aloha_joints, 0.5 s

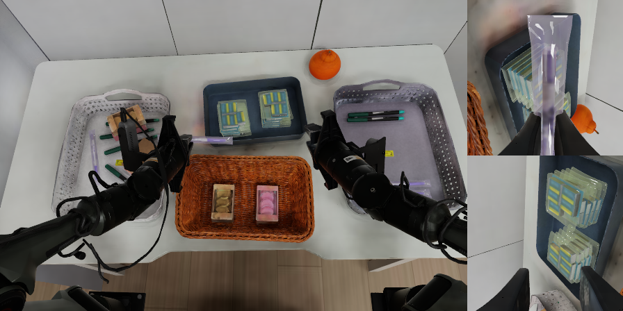R joints 38 78 -32 68 -16 36, 324 -134 197, 77 27 -57, -57 -11 -82, 31. L joints -33 85 -35 -62 -16 -46, 341 135 165, 74 -25 -63, 64 -4 77, 8. Camera -2 1 864, 40 4 -92, -3 -100 -6
[-0.569, 1.483, -0.605, -1.089, -0.274, -0.796, 0.08, 0.663, 1.356, -0.566, 1.192, -0.271, 0.629, 0.31]

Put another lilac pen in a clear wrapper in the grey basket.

[-0.804, 1.645, -0.749, -1.232, -0.548, -0.846, 0.00, 0.915, 1.512, -0.734, 1.421, -0.561, 0.518, 0.32]
